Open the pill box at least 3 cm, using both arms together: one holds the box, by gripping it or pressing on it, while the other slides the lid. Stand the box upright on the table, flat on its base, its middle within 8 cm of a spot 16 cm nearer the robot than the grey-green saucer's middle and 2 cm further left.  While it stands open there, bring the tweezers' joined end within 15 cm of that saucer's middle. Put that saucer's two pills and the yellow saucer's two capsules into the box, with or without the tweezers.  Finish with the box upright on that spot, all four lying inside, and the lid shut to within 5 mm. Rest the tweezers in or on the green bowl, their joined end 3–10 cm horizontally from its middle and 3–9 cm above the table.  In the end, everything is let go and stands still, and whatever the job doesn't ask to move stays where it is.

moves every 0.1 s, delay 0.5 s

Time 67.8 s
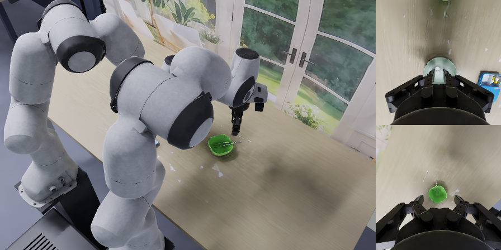C550 R543737448500600500488500401085e486614362 L490771485503600504443505418024e424627434

L501498501
hold
L501498499
L501498499
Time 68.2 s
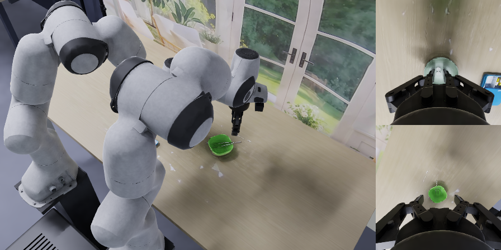C550 R543737448500600500488500401085e486614362 L490773485503600506443507418024e425628434

L501498499
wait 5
L500502500498500501500
L500505501496499502500
L500508500496499502500
L500511501496499502500
L500511500497500502500
L501510499497500501500
L502509498497500501500
L502508498497500501500
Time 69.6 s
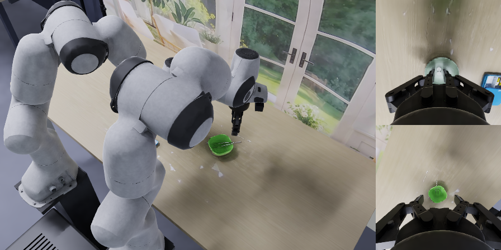C550 R543737448500600500488500401085e486614362 L490773486503600506443506418024e426628434

L502507499497500501500
L502507499497500501500
L502506499
L501505500
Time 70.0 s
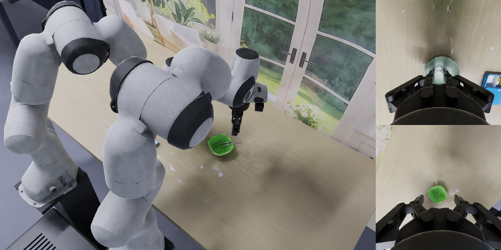C550 R543737448500600500488500401085e486614362 L489774486502600505444505417024e426628434

L500504500
L500504500
L499504499
L499503499
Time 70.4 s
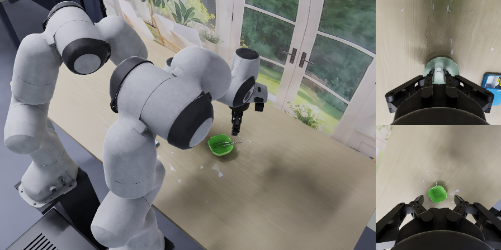C550 R543737448500600500488500401085e486614362 L490775486501600504444504417024e426629435

L499503499
L499503499500501500476
L499503499500501500476
L499504499500501500481
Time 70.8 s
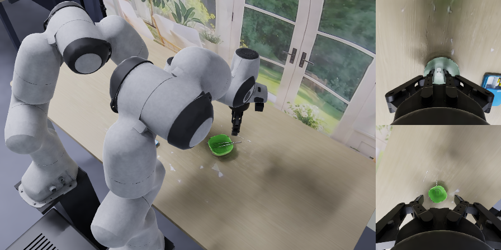C550 R543737448500600500488500401085e486614362 L490775486501600502444503417024e427629436

L498503498500500500488
L498503499500500500488
L498503498500500500488
L498503499
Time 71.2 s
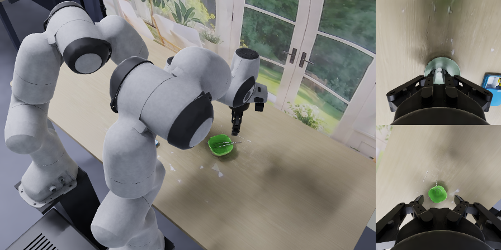C550 R543737448500600500488500401085e486614362 L490775486502600502444503417012e427629436

L498503499
L498503499
L498503498
L496483496
L494463494500501501490
L484460483500502501490
L474461474
L466469467500501500490
L458479461
L455485459500501500490
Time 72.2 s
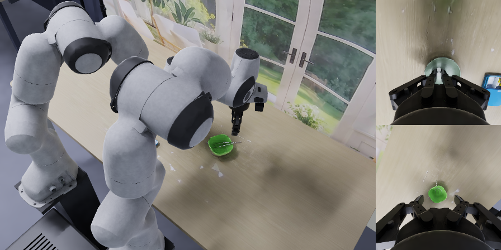C550 R543737448500600500488500401085e486614362 L490774486501600502444502417012e426629435

L457487461
L459488462501501498490
L461488463
L464488466502500497490
